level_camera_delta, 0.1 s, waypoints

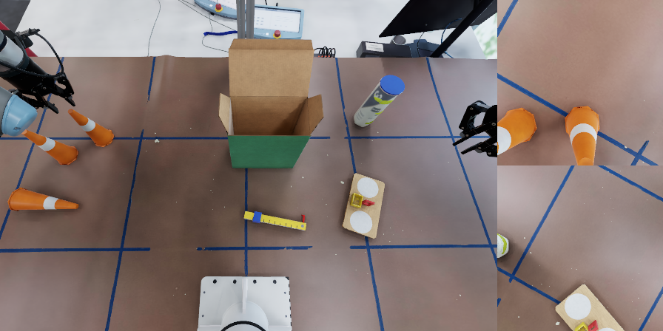R 494 474 229, 0 100 0, 50 0 -86, 22. L -544 587 409, 0 100 0, 87 0 50, 46. Camera 796, 1 94 35, 100 -1 0

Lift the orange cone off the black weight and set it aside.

R501499502500501500499 L500508500500500500499
